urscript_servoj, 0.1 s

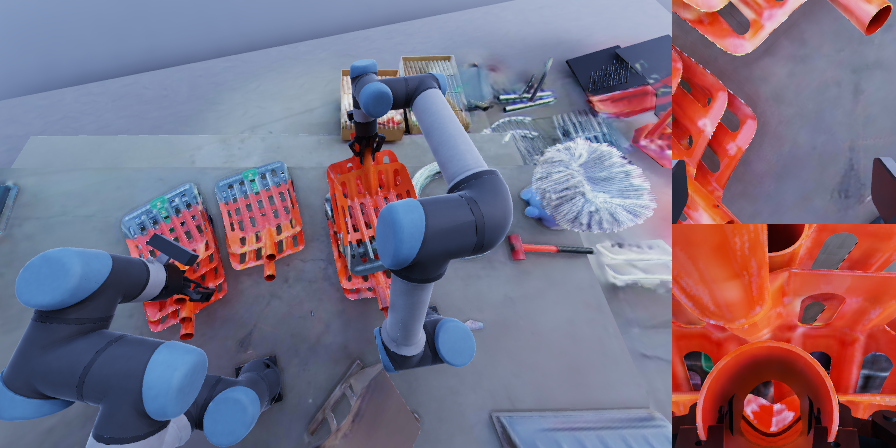R joints -187 -53 63 -75 -94 -3, 638 -270 182, -43 -2 -90, -4 -100 5, 26. L joints -205 -117 115 -89 -90 18, 330 300 326, 2 0 -100, -68 -73 -2, 85. Camera 209 -26 897, 29 -8 -95, -27 -96 0
servoj([-3.2680, -0.9224, 1.1063, -1.3153, -1.6488, -0.0536]) # right
rq_move(176) # right
servoj([-3.5730, -2.0481, 2.0136, -1.5546, -1.5638, 0.3183]) # left
rq_move(0) # left

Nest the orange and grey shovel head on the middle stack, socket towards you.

servoj([-3.2679, -0.9379, 1.0565, -1.2579, -1.6494, -0.0535]) # right
rq_move(255) # right
